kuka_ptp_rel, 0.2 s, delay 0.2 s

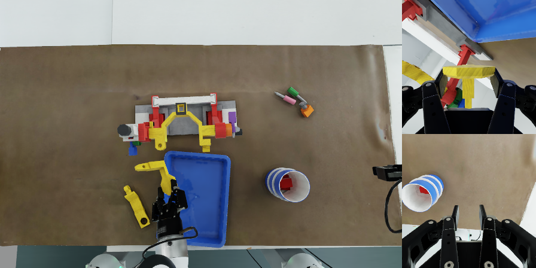R joints -5 -23 -2 -121 -1 97 -10, 430 -455 308, -1 0 -100, 9 -100 0, 36. L joints -8 -26 -52 -155 72 144 14, 375 117 126, 86 15 -49, -43 73 -53, 64. Camera 459 2 858, 12 0 -99, -1 -100 0

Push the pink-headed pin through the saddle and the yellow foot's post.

R: GRIP(36.0)
L: PTP_REL {A1 4.30, A2 5.26, A3 -7.15, A4 1.86, A5 6.03, A6 -6.20, A7 5.43}
L: GRIP(23.7)
